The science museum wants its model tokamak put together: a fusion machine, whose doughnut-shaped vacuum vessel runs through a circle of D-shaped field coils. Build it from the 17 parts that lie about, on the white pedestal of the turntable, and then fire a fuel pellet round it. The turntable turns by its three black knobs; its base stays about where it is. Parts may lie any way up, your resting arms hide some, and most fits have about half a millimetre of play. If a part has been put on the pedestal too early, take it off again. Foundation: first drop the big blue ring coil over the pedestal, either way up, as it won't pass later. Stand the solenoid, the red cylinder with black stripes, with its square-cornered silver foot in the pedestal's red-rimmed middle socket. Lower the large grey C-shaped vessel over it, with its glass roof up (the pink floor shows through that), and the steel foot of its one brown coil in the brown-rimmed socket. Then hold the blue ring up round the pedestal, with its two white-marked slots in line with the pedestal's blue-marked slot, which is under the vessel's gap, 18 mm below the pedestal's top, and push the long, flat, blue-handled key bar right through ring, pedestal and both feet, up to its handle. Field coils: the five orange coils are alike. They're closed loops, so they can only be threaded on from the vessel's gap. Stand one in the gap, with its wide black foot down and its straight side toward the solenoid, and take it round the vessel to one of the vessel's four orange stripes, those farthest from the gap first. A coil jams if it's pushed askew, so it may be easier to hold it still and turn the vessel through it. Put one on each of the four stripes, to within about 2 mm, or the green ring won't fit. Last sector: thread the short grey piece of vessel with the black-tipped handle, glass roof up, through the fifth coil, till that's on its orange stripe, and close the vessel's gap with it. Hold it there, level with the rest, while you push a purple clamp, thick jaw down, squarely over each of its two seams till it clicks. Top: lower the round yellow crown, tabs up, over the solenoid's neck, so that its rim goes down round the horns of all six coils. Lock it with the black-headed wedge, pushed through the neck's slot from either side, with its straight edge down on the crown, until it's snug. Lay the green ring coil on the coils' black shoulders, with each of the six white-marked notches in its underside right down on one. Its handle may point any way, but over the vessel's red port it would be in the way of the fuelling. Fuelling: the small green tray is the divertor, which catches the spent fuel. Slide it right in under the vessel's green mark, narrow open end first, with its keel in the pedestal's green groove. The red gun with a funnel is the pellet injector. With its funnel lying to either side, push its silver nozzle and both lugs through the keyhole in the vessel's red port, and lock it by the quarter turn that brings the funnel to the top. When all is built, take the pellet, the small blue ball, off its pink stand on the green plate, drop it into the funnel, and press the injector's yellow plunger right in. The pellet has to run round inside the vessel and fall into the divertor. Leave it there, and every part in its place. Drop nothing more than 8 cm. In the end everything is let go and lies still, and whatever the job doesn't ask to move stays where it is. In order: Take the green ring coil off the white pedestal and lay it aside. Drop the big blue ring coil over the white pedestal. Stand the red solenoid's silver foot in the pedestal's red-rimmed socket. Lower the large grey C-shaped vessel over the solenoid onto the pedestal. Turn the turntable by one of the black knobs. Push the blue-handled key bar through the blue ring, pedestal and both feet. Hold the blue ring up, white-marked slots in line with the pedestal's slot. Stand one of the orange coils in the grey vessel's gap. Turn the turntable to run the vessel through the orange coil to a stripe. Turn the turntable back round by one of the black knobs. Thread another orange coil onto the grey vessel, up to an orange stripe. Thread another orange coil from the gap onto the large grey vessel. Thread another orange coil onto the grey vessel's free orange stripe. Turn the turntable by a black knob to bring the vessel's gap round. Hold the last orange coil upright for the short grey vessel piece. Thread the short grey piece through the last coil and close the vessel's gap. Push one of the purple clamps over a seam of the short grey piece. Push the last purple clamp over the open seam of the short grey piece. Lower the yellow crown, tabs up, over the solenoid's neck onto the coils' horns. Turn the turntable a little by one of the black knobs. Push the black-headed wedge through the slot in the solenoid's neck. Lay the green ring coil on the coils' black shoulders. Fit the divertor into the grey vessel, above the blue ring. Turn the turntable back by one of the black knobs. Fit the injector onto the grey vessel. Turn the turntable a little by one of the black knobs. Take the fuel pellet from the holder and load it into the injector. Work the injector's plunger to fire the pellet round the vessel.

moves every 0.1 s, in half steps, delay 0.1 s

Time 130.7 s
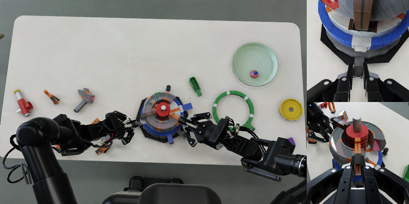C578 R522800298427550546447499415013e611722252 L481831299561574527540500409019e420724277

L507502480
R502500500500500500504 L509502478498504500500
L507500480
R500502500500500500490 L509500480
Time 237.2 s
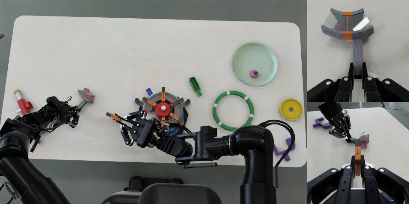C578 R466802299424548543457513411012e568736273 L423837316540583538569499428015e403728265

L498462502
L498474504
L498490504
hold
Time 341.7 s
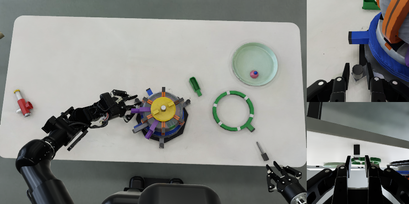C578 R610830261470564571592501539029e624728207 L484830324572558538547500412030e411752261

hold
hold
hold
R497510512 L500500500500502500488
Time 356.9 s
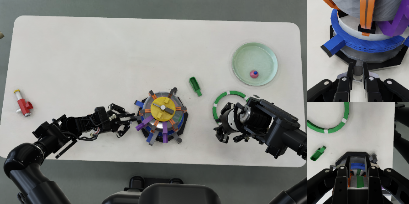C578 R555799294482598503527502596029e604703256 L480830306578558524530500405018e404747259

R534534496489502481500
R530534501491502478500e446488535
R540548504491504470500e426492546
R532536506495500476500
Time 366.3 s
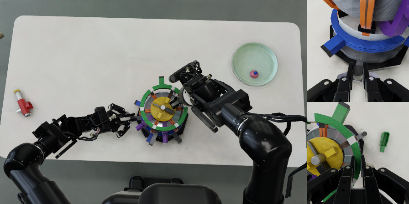C578 R522791319486597521417499445013e560688267 L480830306578558524530500405018e404747259

R500518500
R502516500e514518509
R502510500e514514507
R498504498
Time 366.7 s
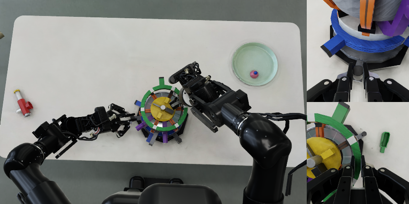C578 R522794319486597521417500445013e561690268 L480830306578558524530500405018e404747259

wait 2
R500504498
R498506498
R498506498
R498506498
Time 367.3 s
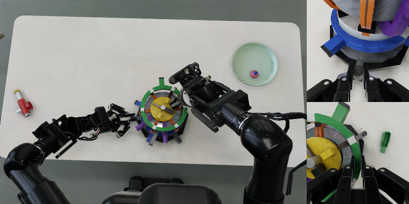C578 R522794319486597521417500445013e562691269 L480830306578558524530500405018e404747259

R498510498
R498514498e512518507
R500514498e514520509
R500512498
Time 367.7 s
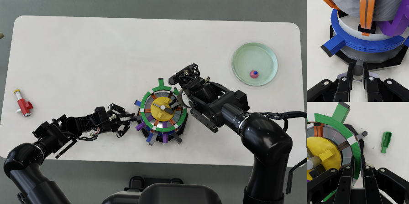C578 R522796318486597521417500445013e563693270 L480830306578558524530500405018e404747259

R500508502
hold
hold
hold
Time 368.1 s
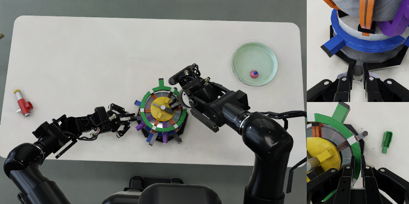C578 R522797319486597521416499445013e564694270 L480830306578558524530500405018e404747259

hold
R500500498500502500514
R500500498500502500509
R500500498500500500506
hold
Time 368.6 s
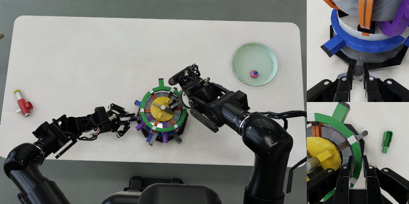C578 R522797319486597521416500445022e564693270 L480830306578558524530500405018e404747259

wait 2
R502482496
R506466494
R508456496
R508456494
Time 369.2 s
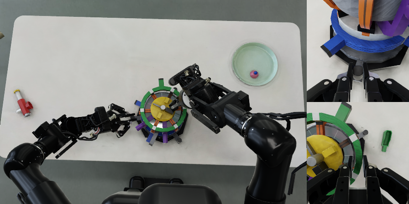C578 R523792317486597521416500445022e565690268 L480830306578558524530500405018e404747259

R508462490496506502500
R509468488492512506500
R508482494496508504500
R504494500
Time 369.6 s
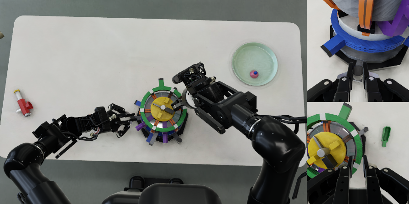C578 R524786315484597518414496449022e567687266 L480830306578558524530500405018e404747259

hold
hold
R503496488490512508500
R507492476483524515500
R509492474481528517507
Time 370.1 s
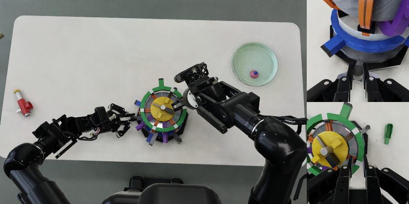C578 R523785313481597515412490454022e569686265 L480830306578558524530500405018e404747259

R505494474481528517507
R499494476481528519505
R497496478481528519500
R495496480481528519500
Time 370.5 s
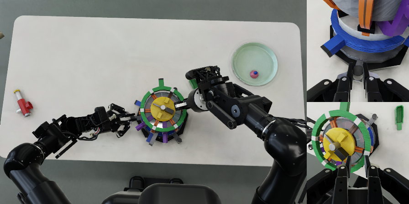C578 R523784307468595505407470479028e574686264 L480830306578558524530500405018e404747259

R493494482483528519500
R491494484483526519500
R491494486481526519500
R492494490481528521500
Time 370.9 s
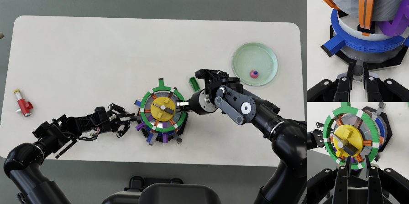C578 R520782304456590501410456502028e578686263 L480830306578558524530500405018e404747259

R490492492483528521500
R488490495483528519500
R488490499483528519500
R490492502483528519500
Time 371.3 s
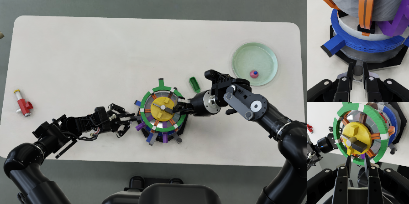C578 R517779303443582500421444525028e582688263 L480830306578558524530500405018e404747259

R490492504481528519500
R490490508483528519500
R493492512485528519500e528518499
R493492514483530521500e528520499
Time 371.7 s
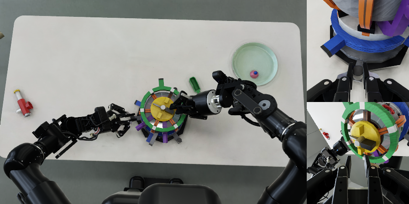C578 R514777305432573504436439547028e585690263 L480830306578558524530500405018e404747259

R493492514483530521500
R495494518483530519500
R497494520483530517500
R499496524485530517500
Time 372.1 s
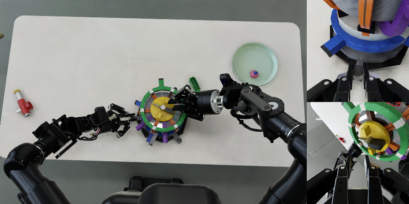C578 R513775309424564511458438567028e589693263 L480830306578558524530500405018e404747259

R501496526485530517500
R503500528483532517500
R505502528485532517500
R509508528485530515500
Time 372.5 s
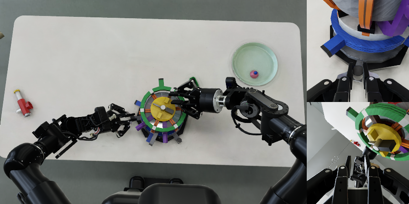C578 R513775315420556522482443580028e591696263 L480830306578558524530500405018e404747259

R511510529485532515500
R516512533485532515500
R517516529483532513500
R522520531483534511500
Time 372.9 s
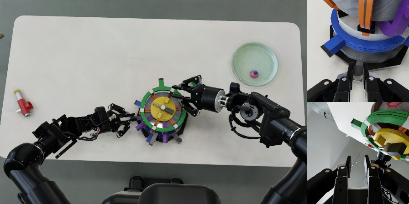C578 R515777321421552533504451587028e593699263 L480830306578558524530500405018e404747259

R523524527483532511500e516526499
R527530525483532511500e518530499
R531532527483534511500
R533536522482534509500
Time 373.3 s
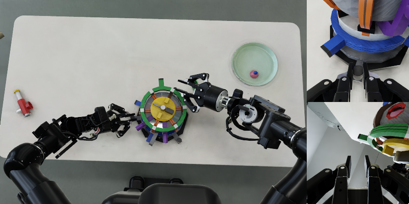C578 R520782327426551545529463588028e596704263 L480830306578558524530500405018e404747259

R533540520482534507500
R537546514482532505500
R537550510482532505500
R536554506480532505500
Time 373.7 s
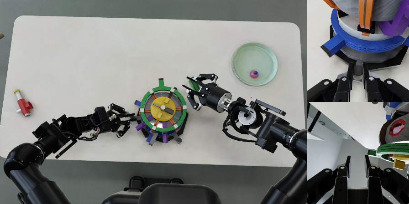C578 R529791332438554557555477581028e597709264 L480830306578558524530500405018e404747259

R536558502478532503500
R538560498480532501500
R538562492480530501500
R522540491486518501500
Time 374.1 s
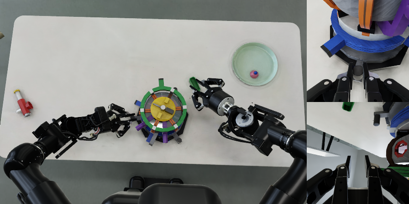C578 R536802332450561561571488570028e597713264 L480830306578558524530500405018e404747259

R522540491488518501500
R531552488484524501500e506530498
R525548485486518499500e506528498
R523544485486518499500
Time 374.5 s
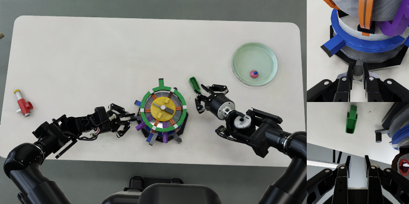C578 R542812329460568561581495559028e597718264 L480830306578558524530500405018e404747259

R525550483484520499500
R523552481486518499500
R511530489492510498500
R504526496496506498500
